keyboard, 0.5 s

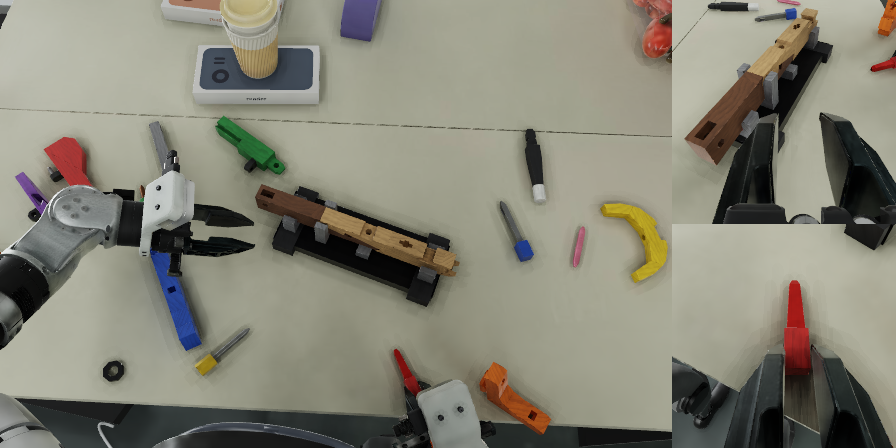R 92 674 93, -33 56 76, 92 1 39, 12. L -102 583 252, 94 33 5, 5 1 -100, 22. Camera 683, 0 91 41, 100 0 0

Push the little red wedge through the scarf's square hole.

R> a1 r22 e1 j1 x12
